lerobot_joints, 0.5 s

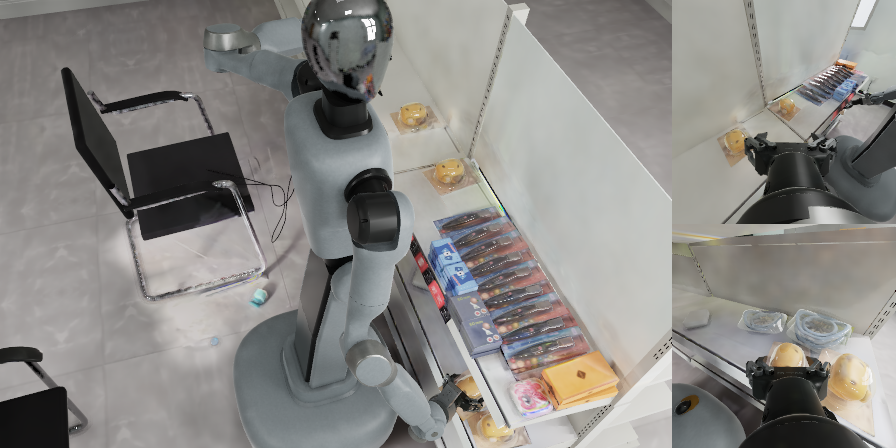R joints -76 73 30 37 2 32 -32, 317 -290 -266, 74 39 -56, 44 -90 -4, 91. L joints 150 -39 -99 -98 -42 2 67, 259 503 212, 53 -52 -67, -70 -72 -1, 102. Camera -308 -945 1432, 19 62 -76, 96 -29 0
{"right_j1.pos": -76.0, "right_j2.pos": 72.8, "right_j3.pos": 30.4, "right_j4.pos": 36.6, "right_j5.pos": 1.6, "right_j6.pos": 32.0, "right_j7.pos": -32.1, "right_grip.pos": 89, "left_j1.pos": 149.8, "left_j2.pos": -39.1, "left_j3.pos": -98.7, "left_j4.pos": -97.8, "left_j5.pos": -42.1, "left_j6.pos": 1.8, "left_j7.pos": 67.0, "left_grip.pos": 100}

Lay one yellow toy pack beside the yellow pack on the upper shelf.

{"right_j1.pos": -74.7, "right_j2.pos": 72.9, "right_j3.pos": 29.9, "right_j4.pos": 34.7, "right_j5.pos": 1.6, "right_j6.pos": 32.6, "right_j7.pos": -31.7, "right_grip.pos": 88, "left_j1.pos": 149.8, "left_j2.pos": -39.1, "left_j3.pos": -98.7, "left_j4.pos": -97.8, "left_j5.pos": -42.1, "left_j6.pos": 1.8, "left_j7.pos": 67.0, "left_grip.pos": 100}
